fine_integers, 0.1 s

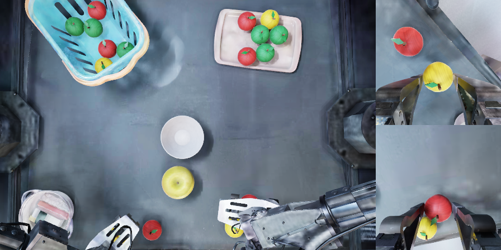R -182 -158 52, -5 -10 -99, -15 -98 11, 46. L -244 151 50, -6 -6 -100, -72 70 0, 44. Camera -34 -9 719, 7 0 -100, -1 -100 0
-18169,-15758,5151,30265,-2317,-658,4578,-24385,15107,4968,11917,-28226,487,4403

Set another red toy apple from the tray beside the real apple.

-18362,-16095,2919,30195,-2273,-623,2974,-24366,15023,2935,11928,-28208,494,3038
